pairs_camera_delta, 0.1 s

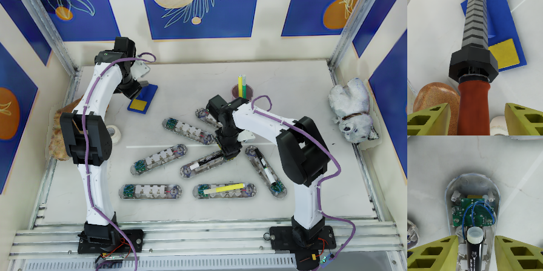R 77 57 1012, -7 53 84, 46 77 -45, 31. L -280 -172 1034, -16 13 98, 75 66 3, 45. Camera 956, -2 -50 -86

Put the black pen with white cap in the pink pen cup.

R: position x=-2 y=-2 z=+1 grip=-9 | L: position x=+0 y=+0 z=+0 rotation rx=+0.1 ry=+0.0 rz=+0.0 grip=+1
